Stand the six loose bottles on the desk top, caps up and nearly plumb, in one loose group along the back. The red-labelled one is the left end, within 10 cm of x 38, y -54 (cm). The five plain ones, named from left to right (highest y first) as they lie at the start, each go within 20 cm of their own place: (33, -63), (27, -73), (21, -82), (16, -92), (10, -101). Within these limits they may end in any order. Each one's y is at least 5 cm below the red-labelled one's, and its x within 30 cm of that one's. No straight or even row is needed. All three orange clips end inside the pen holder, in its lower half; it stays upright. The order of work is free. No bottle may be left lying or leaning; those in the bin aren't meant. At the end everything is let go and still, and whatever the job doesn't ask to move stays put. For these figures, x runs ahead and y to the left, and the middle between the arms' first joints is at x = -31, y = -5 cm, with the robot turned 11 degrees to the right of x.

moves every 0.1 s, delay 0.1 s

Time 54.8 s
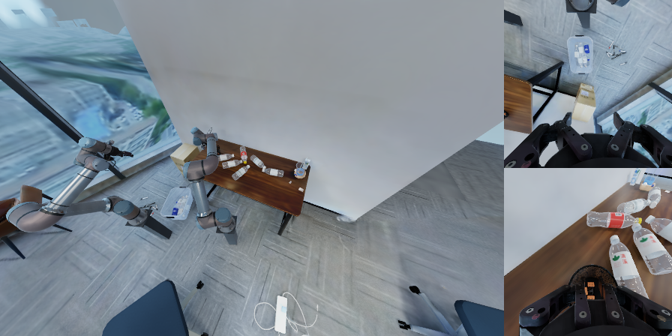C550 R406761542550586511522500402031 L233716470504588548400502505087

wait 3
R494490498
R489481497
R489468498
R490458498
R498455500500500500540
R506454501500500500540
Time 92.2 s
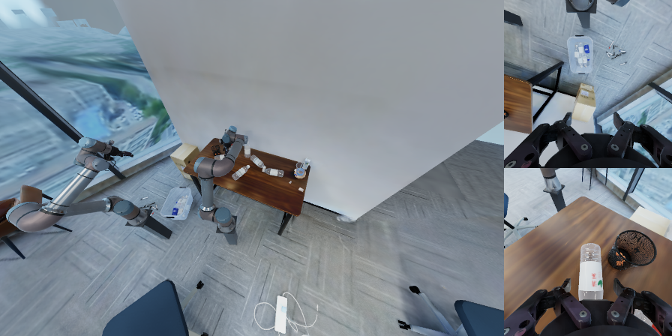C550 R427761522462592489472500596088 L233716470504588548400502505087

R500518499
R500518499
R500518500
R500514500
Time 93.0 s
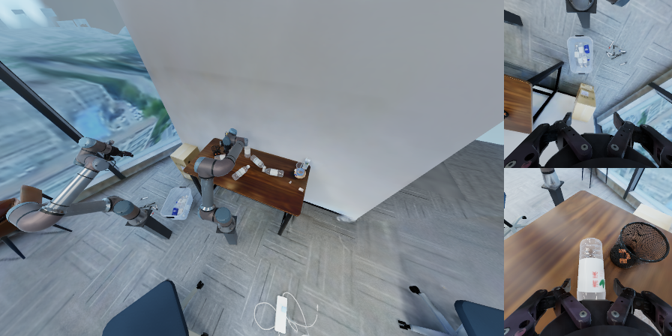C550 R427768522462592489472500596088 L233716470504588548400502505087

R500511499
R500510499
R500509499
R500508500
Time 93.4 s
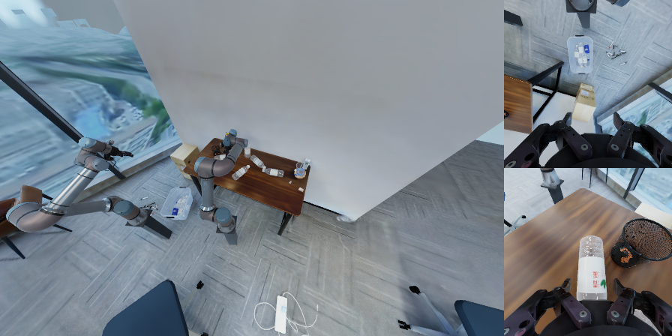C550 R427771522462592489472500596088 L233716470504588548400502505087

R500508500
R500507500
R500507499
R499506499
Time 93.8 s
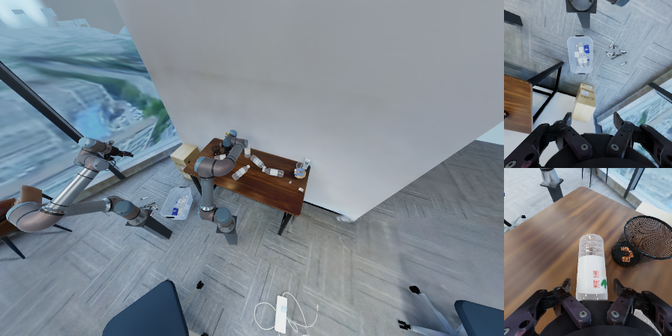C550 R427772522462592489472500596088 L233716470504588548400502505087

R499506499
R499505499
R500505499
R500505499
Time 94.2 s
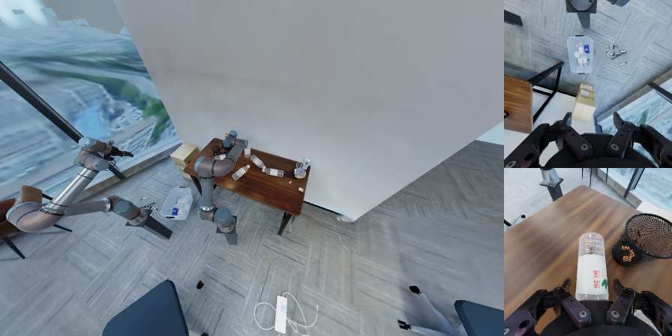C550 R427773522462592489472500596088 L233716470504588548400502505087

R500505500
R500505500
R500505500
R500506499
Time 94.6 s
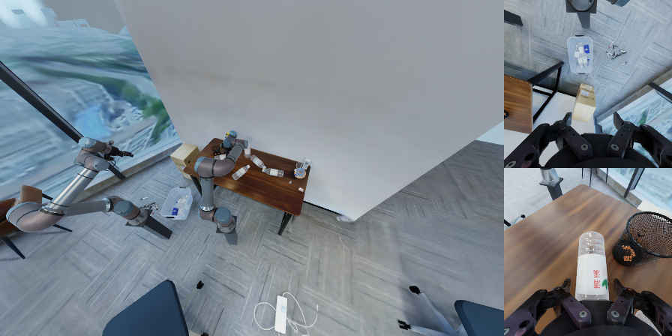C550 R427774522462592489472500596088 L233716470504588548400502505087

R499505499
R499504499500500500460
R499503499500500500460
R500502499500500500460
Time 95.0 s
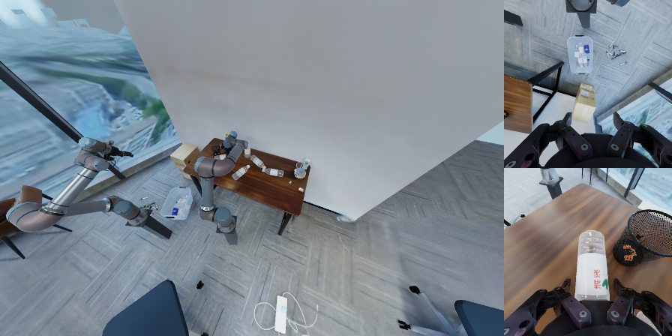C550 R427775522462592489472500596080 L233716470504588548400502505087

hold
R500501499500500500460
R500501499500500500460
R500501499500500500460
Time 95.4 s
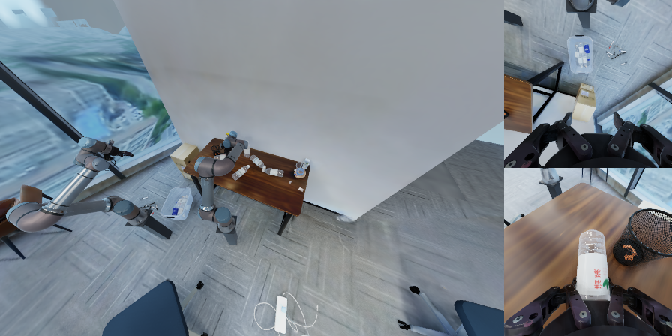C550 R427775522463592489472500596060 L233716470504588548400502505087

R499500499500500500460
R499500499
R499500499
R500500499
R500500499
R500501499
R500501499
R500501499
R500500499
R499492499
R499484499
R511475503504496494490
R522466507510493488490
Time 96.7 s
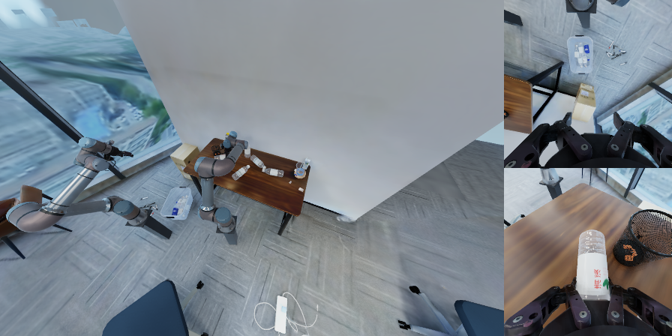C550 R427774522463592489472500596060 L233716470504588548400502505087

R533462511515490483490
R540462513519488479490
R543464514520487478490
R543466513521486477490
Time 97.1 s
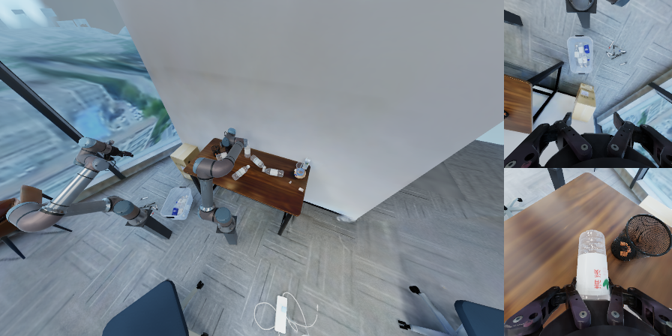C550 R435766525477597498464493593060 L233716470504588548400502505087

R540469512521486476490
R538471512521486476490
R535473511521486476490
R532475510521486476490
